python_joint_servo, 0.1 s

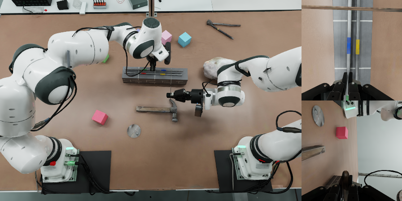R joints 14 7 28 -159 137 114 97, 265 -75 162, 13 97 -19, 2 19 98, 12. L joints -42 37 -7 -91 3 127 44, 461 5 104, -5 -3 -100, -100 8 4, 7. Camera -87 20 1037, 35 0 -94, -1 -100 -1
right.servo_j([0.242, 0.119, 0.482, -2.768, 2.388, 1.992, 1.698])
right.gripper.move(0.012)
left.servo_j([-0.741, 0.640, -0.128, -1.585, 0.053, 2.221, 0.762])
left.gripper.move(0.007)

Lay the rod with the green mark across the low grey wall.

right.gripper.move(0.000)
left.servo_j([-0.780, 0.677, -0.095, -1.558, 0.103, 2.234, 0.703])
left.gripper.move(0.000)
